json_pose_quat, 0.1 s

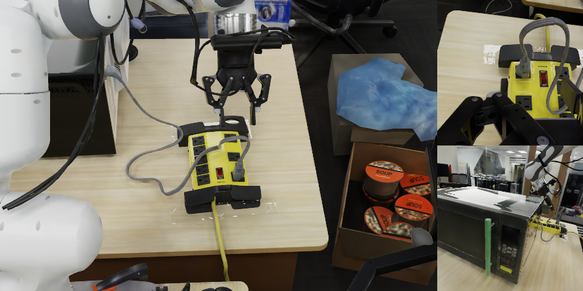R 401 -351 149, -65 0 -76, -7 99 7, 60. Camera -523 -258 1087, 68 -4 -74, -6 -100 0
{"arm": {"position": [0.401, -0.351, 0.149], "rotation": [0.344, 0.047, -0.938, -0.019], "gripper": 0.060}}

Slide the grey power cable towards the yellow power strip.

{"arm": {"position": [0.401, -0.353, 0.156], "rotation": [0.361, 0.055, -0.931, -0.018]}}
